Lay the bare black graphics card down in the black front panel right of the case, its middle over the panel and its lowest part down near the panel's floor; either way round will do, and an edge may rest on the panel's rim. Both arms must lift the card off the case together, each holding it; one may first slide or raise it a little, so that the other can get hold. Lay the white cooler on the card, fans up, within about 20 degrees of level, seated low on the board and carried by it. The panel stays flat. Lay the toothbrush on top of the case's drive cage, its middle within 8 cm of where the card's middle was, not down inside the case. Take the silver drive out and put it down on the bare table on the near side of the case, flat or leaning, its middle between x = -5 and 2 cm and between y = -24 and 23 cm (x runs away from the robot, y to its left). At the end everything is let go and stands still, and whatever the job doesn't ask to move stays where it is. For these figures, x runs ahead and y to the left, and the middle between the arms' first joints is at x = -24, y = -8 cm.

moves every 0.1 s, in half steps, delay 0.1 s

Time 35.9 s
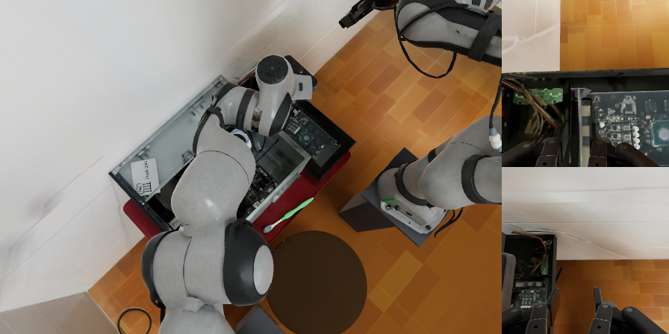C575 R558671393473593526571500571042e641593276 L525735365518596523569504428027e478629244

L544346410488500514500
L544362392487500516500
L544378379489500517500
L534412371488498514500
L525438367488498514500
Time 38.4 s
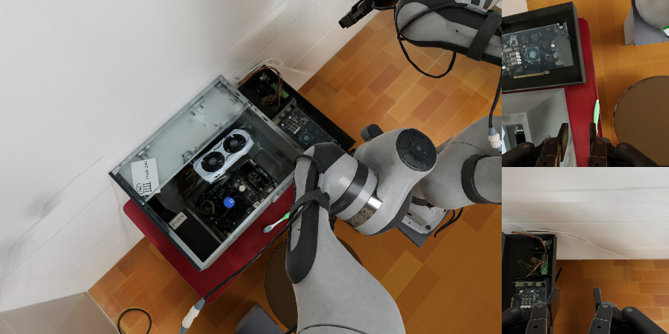C575 R558671393473593526571500571042e641593276 L548701294490599511560515421027e503589190

L462552416498500513500
L456568424498500513500
L449576433498498513500
L444578447501498512500
L438582459501498512500
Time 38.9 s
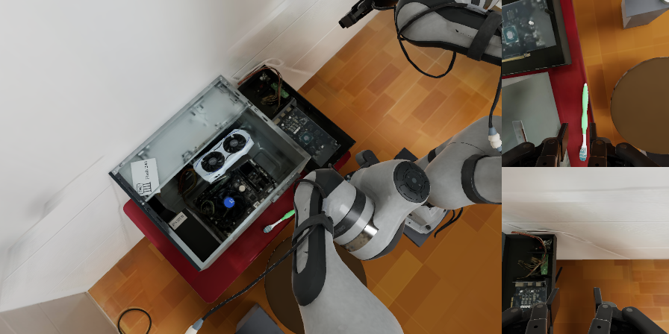C575 R558671393473593526571500571042e641593276 L544712283484598509556516419027e505588186

L439582466501496512500
L446578475499496511500
L455572477498496508500
L465566480498496504500
L472556481496496503500
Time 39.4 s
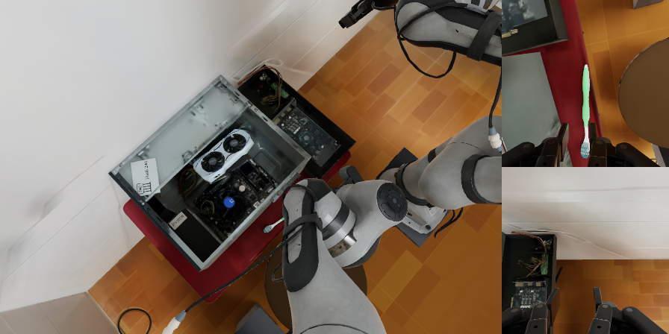C575 R558671393473593526571500571042e641593276 L535724279477597510553521418027e503589189

L473548482
L474540485
L476534486
L478526486
L478524486501496503500
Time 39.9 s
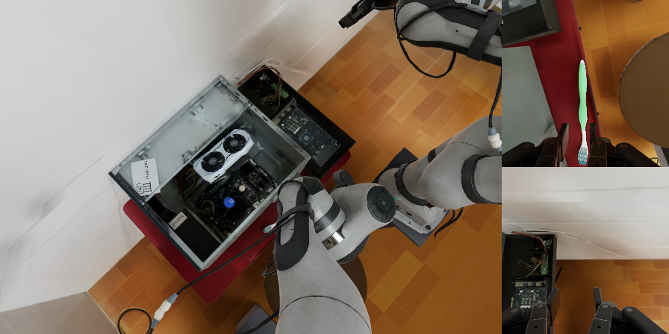C575 R558671393473593526571500571042e641593276 L533731278476597509553520418027e501590196

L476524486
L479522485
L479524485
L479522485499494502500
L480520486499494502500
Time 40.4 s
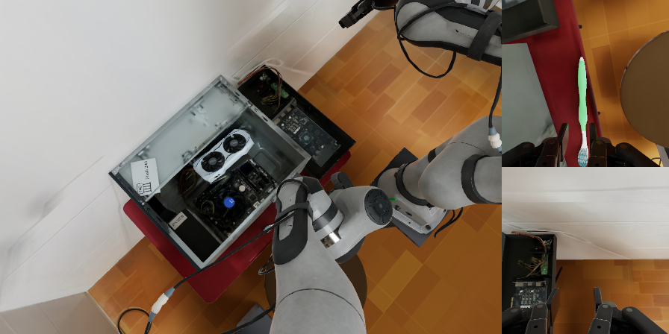C575 R558671393473593526571500571042e641593276 L531733278475596509552521417027e500590197

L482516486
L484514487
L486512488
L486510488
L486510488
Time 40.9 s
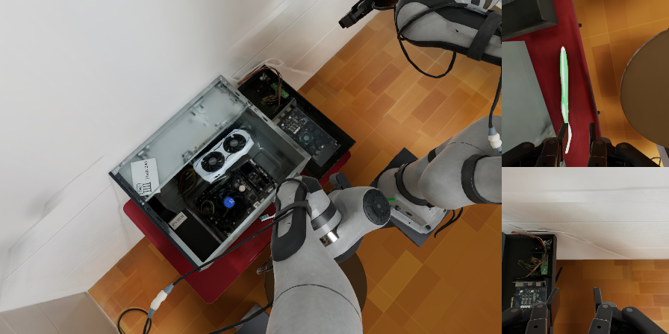C575 R558671393473593526571500571042e641593276 L531734277475596509552521417027e499590198

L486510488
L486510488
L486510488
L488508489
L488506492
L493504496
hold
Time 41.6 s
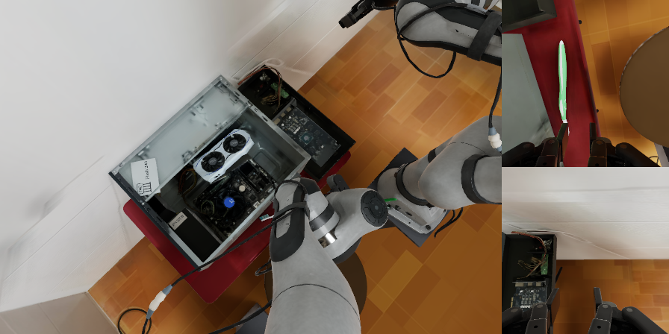C575 R558671393473593526571500571042e641593276 L529735276474596508554521418027e499590199

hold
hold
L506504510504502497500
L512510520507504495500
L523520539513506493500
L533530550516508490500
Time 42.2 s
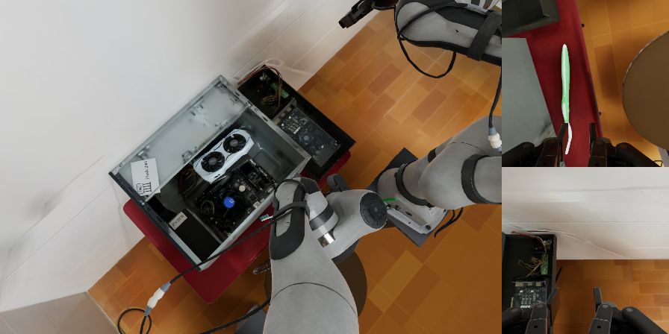C575 R558671393473593526571500571042e641593276 L530735278475596512553524418027e498591200

L542536559518508487500
L548538560518508487500
L541528548512506490500
L533530541508504493500
L525528540506504496500
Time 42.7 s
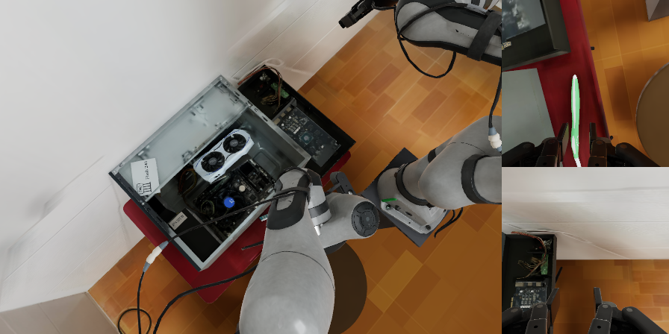C575 R558671393473593526571500571042e641593276 L535741286482595524550530419027e494594209

L517518533505502498500
L511520528
L508518524
L507512522
L506512519
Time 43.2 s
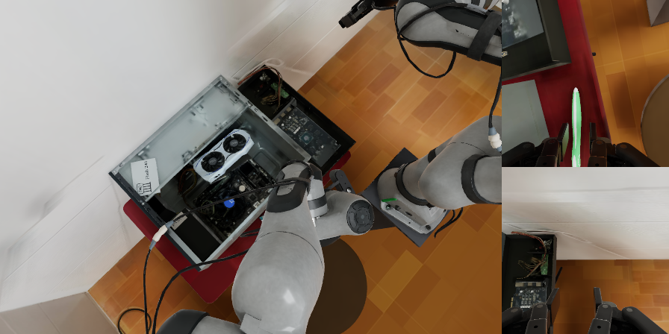C575 R558671393473593526571500571042e641593276 L536746290484595526550531419027e493598216

L506512519
L506510519
L507510517
L508506515
L508504515
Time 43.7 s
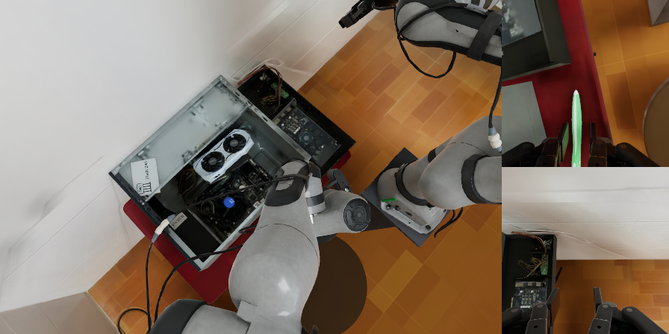C575 R558671393473593526571500571042e641593276 L535749291484595526550530419027e492600218

L506504514
L506502514
L506504514
L506504514
L506506514
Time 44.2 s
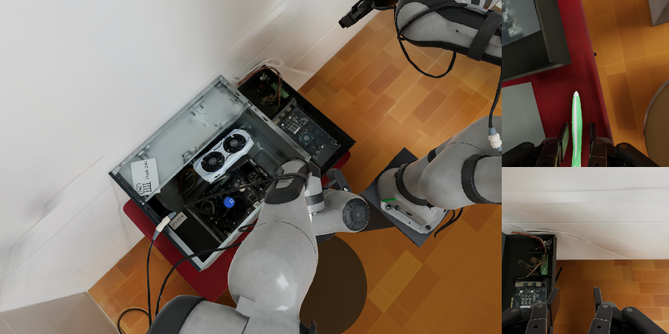C575 R558671393473593526571500571042e641593276 L535749291484595526550531419027e492600219

L507508513
L505508512
L506508510
L506508510
L507508508
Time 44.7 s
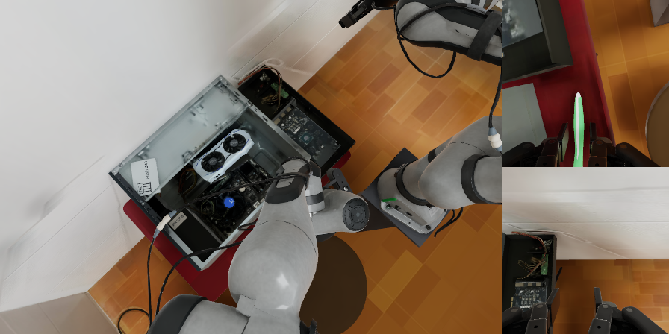C575 R558671393473593526571500571042e641593276 L535749292484595527549531419027e492600220

L507508508
L507508508
L507508508
L507508508
L507508508
L500500500
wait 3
L500500500500500500490
L500502500500500500490
L500502500500500500490
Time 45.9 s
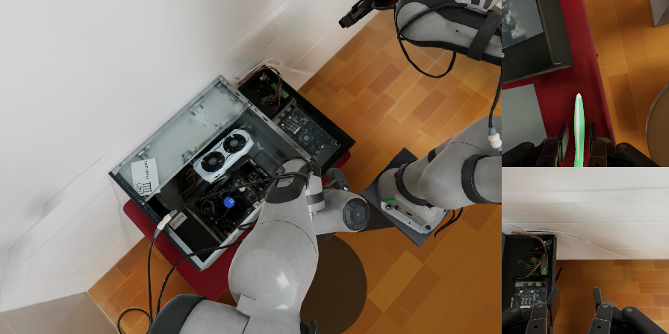C575 R558671393473593526571500571042e641593276 L535750292484595527549531419022e492600220

L499502502
hold
L498502504
L498502504
L498502504
L498502504
L498502504
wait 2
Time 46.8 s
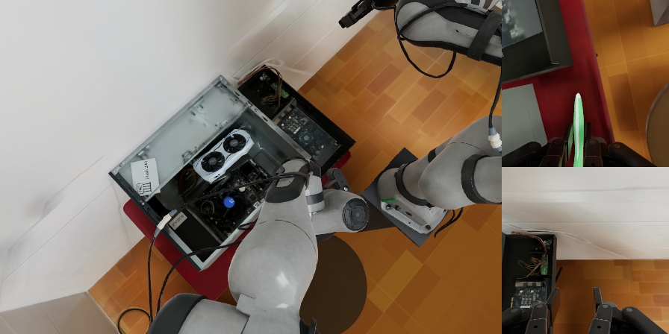C575 R558671393473593526571500571042e641593276 L535750292484595527549531419017e492601220

hold
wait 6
L503502499500500500484
L503502499500500500484
L501502498500500500484
L503502499500500500490
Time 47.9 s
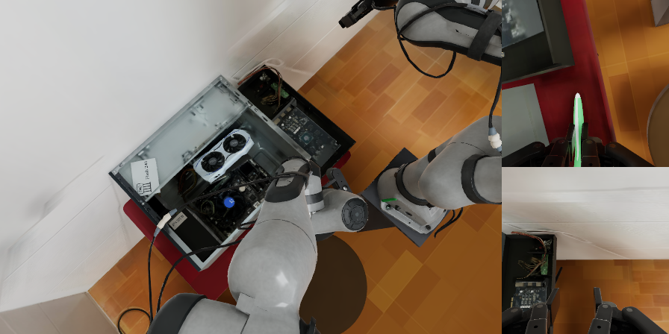C575 R558671393473593526571500571042e641593276 L535750292484595527549532419011e492601220

L503502499500500500490
L503502499500500500490
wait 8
L505492496
L506482492
L510462485
L515442479
L515412474500498500491
